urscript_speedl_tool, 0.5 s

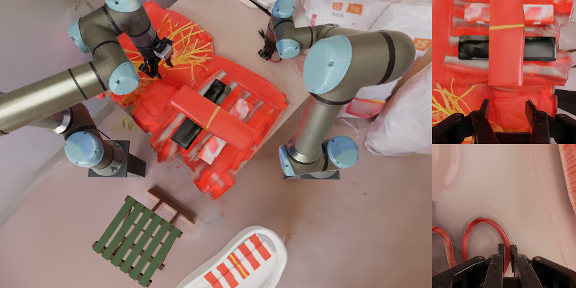R 239 1071 657, 1 100 0, -81 0 -59, 11. L -187 824 451, 15 98 -10, -57 0 -82, 55. Camera 1084, 0 98 22, 100 0 0

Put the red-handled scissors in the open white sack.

speedl(in_tool([0.001, 0.001, -0.097, 0.00, 0.00, 0.00]), a=5) # right
rq_move(241) # right
speedl(in_tool([0.000, 0.000, 0.000, 0.00, 0.00, 0.00]), a=5) # left
rq_move(94) # left
